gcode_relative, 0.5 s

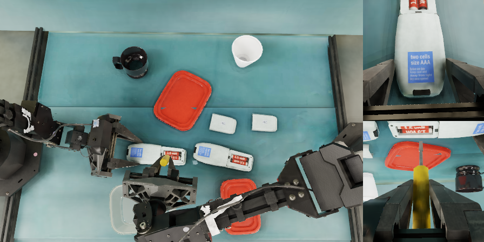R -22 46 102, 71 -7 -70, 8 100 -2, 15. L 15 126 16, -6 -81 -59, -100 7 1, 52. Camera -144 7 835, 29 1 -96, 2 -100 0

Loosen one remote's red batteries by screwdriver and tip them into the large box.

T1 G91 G1 X1.3 Y0.3 Z-11.6 A0.0 B0.0 C0.0 S0.0
T2 G91 G1 X0.0 Y0.0 Z0.0 A0.0 B0.0 C0.0 S12.3
